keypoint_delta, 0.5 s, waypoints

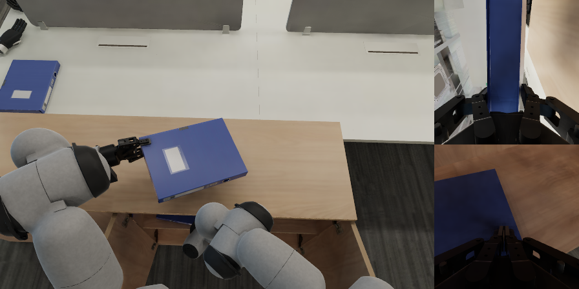R -7 1445 371, 30 73 62, 89 1 -45, 1. L -241 933 482, 95 0 32, 0 100 0, 40. Camera 1504, 0 89 46, 100 0 0

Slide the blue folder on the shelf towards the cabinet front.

R512504464503506493495505497 L500500500500460500500540500
